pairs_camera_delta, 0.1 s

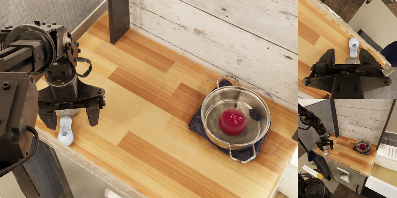R -108 24 640, 1 55 83, -100 8 -4, 47. Camera 599, 0 -53 -85

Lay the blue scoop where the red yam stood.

position x=-8 y=-1 z=+1 rotation rx=+0.5 ry=-0.1 rz=-0.2 grip=-1
